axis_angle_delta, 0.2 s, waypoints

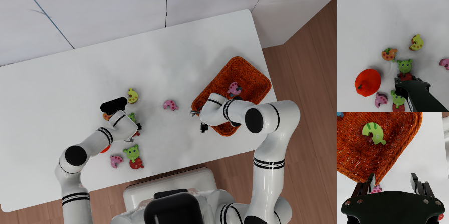R 308 -187 138, 1 0 -100, -95 31 -1, 62. L 339 94 24, 1 1 -100, 8 -100 -1, 49. Camera 198 -24 1417, 13 -3 -99, -22 -97 0

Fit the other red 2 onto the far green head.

right position: 0.0 0.0 0.0; rotation: 0.87 -0.49 0.09 0.1; gripper: 6.3
left position: 0.0 0.0 -0.4; rotation: 0.32 -0.04 -0.95 0.1; gripper: 3.8
